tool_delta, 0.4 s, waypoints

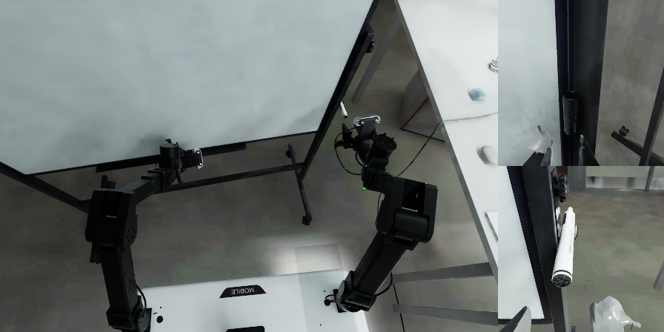R 342 762 530, -19 21 96, 98 1 19, 37. L -297 898 484, -14 71 69, 13 71 -70, 20. Camera 865, -1 90 44, 100 2 0

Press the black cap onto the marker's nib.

R513501539498499500499 L499501529499500500499
